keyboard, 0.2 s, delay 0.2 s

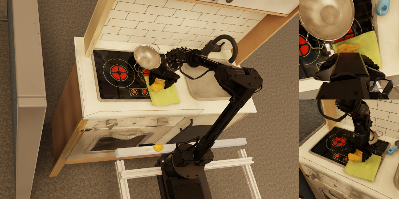R 390 830 586, 0 100 -3, 100 0 0, 48. Camera 864, 34 80 50, 92 -40 0

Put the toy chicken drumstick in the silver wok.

> a14 r4 w30 e1 x6
